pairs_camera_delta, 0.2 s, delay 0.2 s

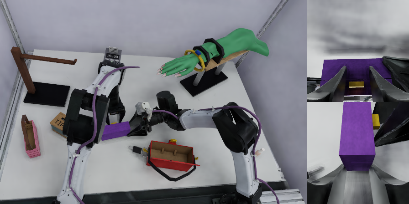R -102 115 925, -95 28 -12, -30 -82 48, 36. L -162 84 914, -12 69 72, 93 -17 32, 37. Camera 859, 18 -57 -80

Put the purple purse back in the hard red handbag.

R: position x=+1 y=+9 z=+8 rotation rx=-1.5 ry=+1.3 rz=-1.3 grip=-36 | L: position x=+2 y=-13 z=-17 rotation rx=-0.6 ry=+0.0 rz=+0.1 grip=+1
